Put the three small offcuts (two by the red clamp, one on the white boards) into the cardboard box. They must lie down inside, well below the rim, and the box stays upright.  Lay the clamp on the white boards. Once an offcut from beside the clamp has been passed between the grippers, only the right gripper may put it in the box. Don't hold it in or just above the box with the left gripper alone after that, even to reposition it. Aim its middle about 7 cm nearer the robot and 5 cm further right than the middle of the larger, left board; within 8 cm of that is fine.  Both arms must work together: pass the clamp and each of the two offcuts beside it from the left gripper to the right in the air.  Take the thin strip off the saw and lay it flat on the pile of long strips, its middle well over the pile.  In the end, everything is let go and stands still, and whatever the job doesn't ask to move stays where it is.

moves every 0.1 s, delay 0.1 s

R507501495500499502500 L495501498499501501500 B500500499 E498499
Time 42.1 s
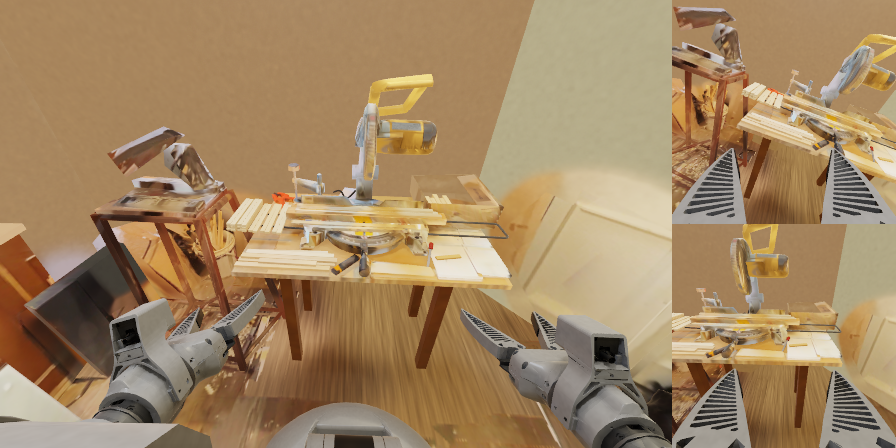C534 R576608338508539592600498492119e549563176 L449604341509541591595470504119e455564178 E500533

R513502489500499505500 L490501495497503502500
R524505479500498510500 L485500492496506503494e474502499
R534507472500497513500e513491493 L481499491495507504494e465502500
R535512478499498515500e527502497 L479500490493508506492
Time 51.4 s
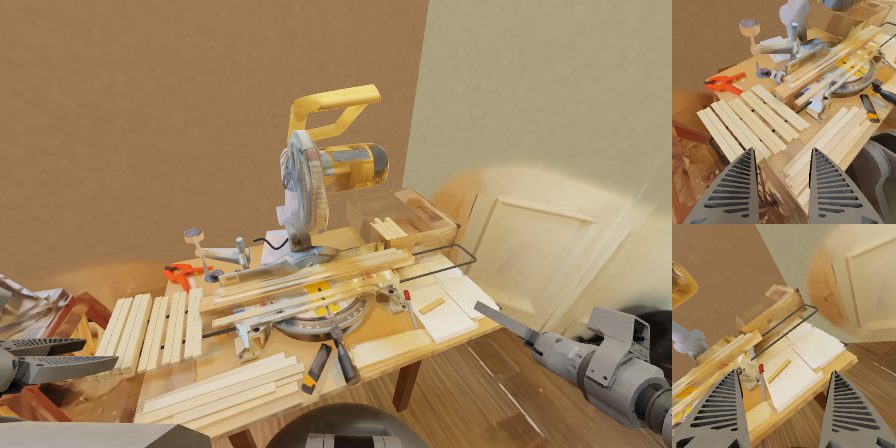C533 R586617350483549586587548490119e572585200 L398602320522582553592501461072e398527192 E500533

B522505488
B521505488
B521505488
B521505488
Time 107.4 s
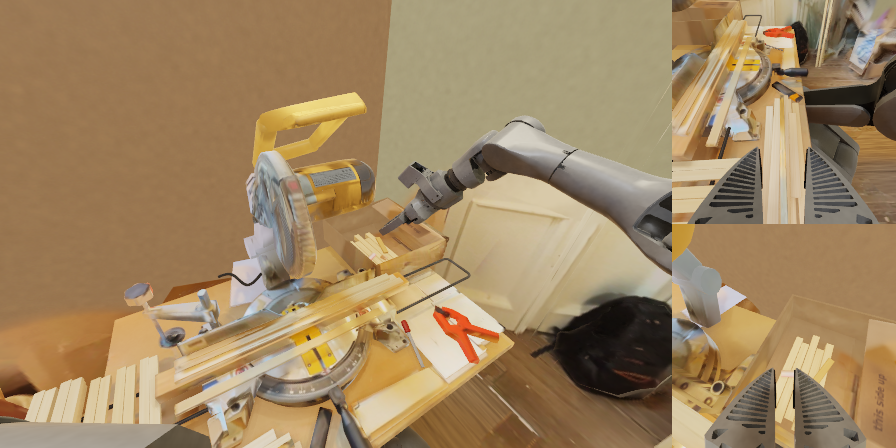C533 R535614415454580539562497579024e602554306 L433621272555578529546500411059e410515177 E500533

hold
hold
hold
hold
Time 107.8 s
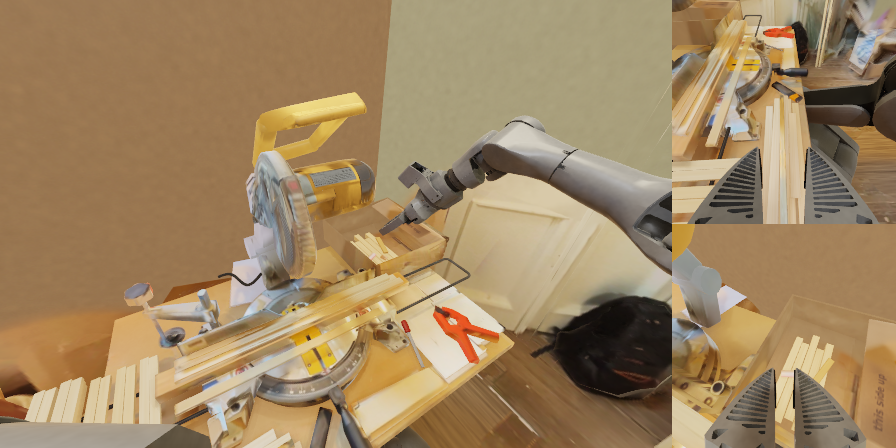C533 R535614415454580539562497579024e602554306 L434621272556578529546500411059e410515177 E500533

hold
hold
hold
hold
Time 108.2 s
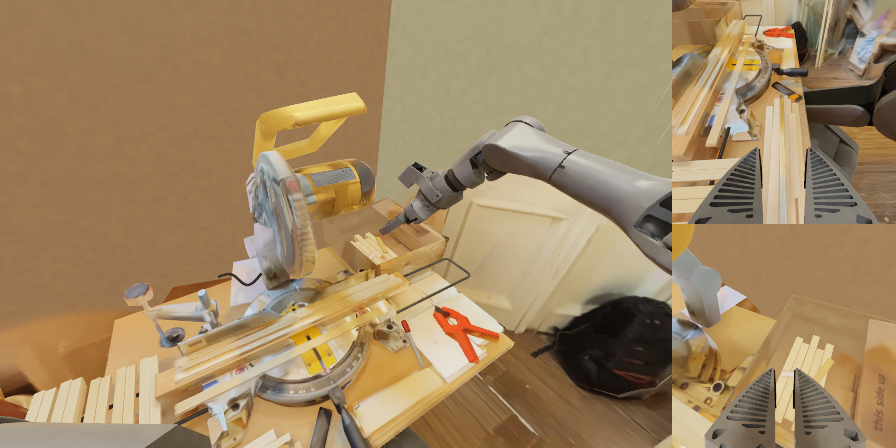C533 R535614415454580539562497579024e602554306 L434621272556578529546500411059e410515177 E500533

done
